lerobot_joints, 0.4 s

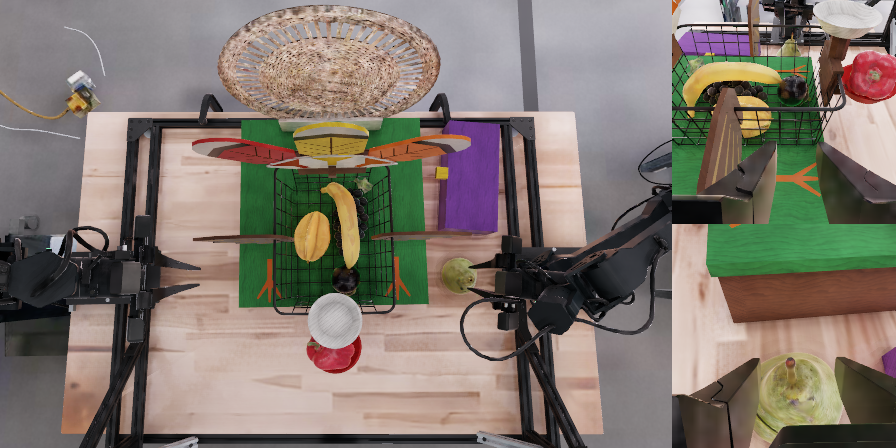R joints 32 18 21 -56 28 26, -9 -296 112, 10 69 -71, 99 -9 6, 37. L joints -1 36 54 -45 -1 -1, -3 221 307, 0 -88 -48, -100 0 0, 19. Camera -2 -3 920, 13 -1 -99, 0 -100 1
{"right_j1.pos": 32.1, "right_j2.pos": 17.7, "right_j3.pos": 20.6, "right_j4.pos": -55.9, "right_j5.pos": 27.6, "right_j6.pos": 26.4, "right_grip.pos": 46, "left_j1.pos": -0.7, "left_j2.pos": 36.3, "left_j3.pos": 53.6, "left_j4.pos": -45.1, "left_j5.pos": -0.7, "left_j6.pos": -0.7, "left_grip.pos": 24}

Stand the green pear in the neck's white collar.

{"right_j1.pos": 32.1, "right_j2.pos": 17.7, "right_j3.pos": 20.5, "right_j4.pos": -55.8, "right_j5.pos": 27.6, "right_j6.pos": 26.4, "right_grip.pos": 0, "left_j1.pos": -0.7, "left_j2.pos": 36.3, "left_j3.pos": 53.6, "left_j4.pos": -45.1, "left_j5.pos": -0.7, "left_j6.pos": -0.7, "left_grip.pos": 24}
